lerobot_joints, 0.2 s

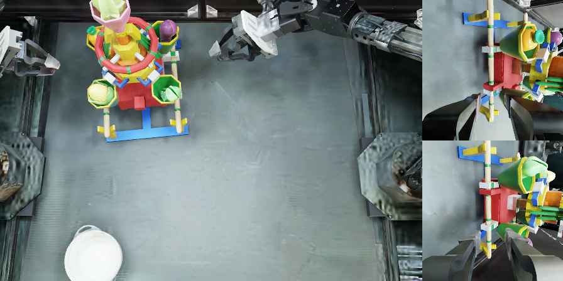R joints -48 12 22 76 44 -15, 245 -37 148, -9 83 -56, -5 55 83, 28. L joints 94 -22 53 -55 68 24, 212 319 151, 9 -76 -64, 6 -64 77, 27. Camera -151 -21 908, 26 0 -97, 0 -100 0
{"right_j1.pos": -48.4, "right_j2.pos": 11.6, "right_j3.pos": 21.9, "right_j4.pos": 75.5, "right_j5.pos": 44.3, "right_j6.pos": -15.5, "right_grip.pos": 46, "left_j1.pos": 94.5, "left_j2.pos": -21.6, "left_j3.pos": 53.3, "left_j4.pos": -54.8, "left_j5.pos": 67.6, "left_j6.pos": 24.4, "left_grip.pos": 44}

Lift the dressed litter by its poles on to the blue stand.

{"right_j1.pos": -48.7, "right_j2.pos": 12.1, "right_j3.pos": 22.6, "right_j4.pos": 75.1, "right_j5.pos": 44.3, "right_j6.pos": -15.4, "right_grip.pos": 45, "left_j1.pos": 94.5, "left_j2.pos": -19.3, "left_j3.pos": 53.3, "left_j4.pos": -54.7, "left_j5.pos": 67.6, "left_j6.pos": 24.3, "left_grip.pos": 45}
